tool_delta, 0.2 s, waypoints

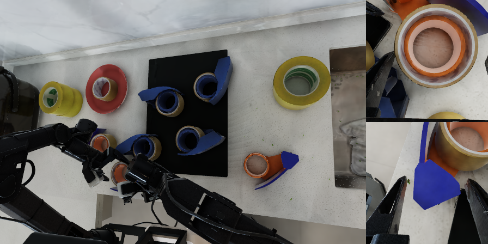R -395 670 -127, -75 64 -17, -23 0 97, 65. L -495 665 -87, 33 82 -47, -82 0 -58, 100. Camera 719, -34 93 11, 94 34 0

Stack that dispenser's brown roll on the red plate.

R499500504500500500497 L502499520500501499501
